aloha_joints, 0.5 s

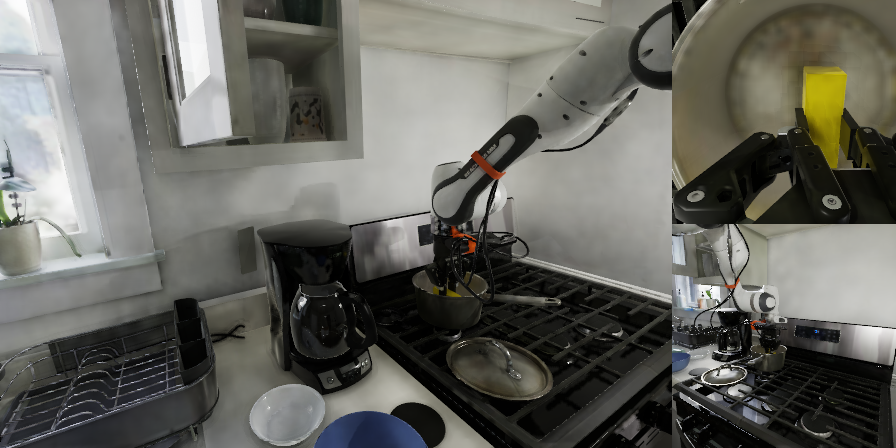R joints 1 25 0 -113 -1 137 11, 611 10 99, -2 -1 -100, 14 99 -1, 26. Camera 49 671 494, 84 -49 -22, -51 -86 -5
[0.020, 0.431, -0.003, -1.965, -0.024, 2.389, 0.185, 0.30]

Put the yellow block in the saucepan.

[0.016, 0.480, 0.002, -1.964, -0.020, 2.444, 0.170, 0.00]
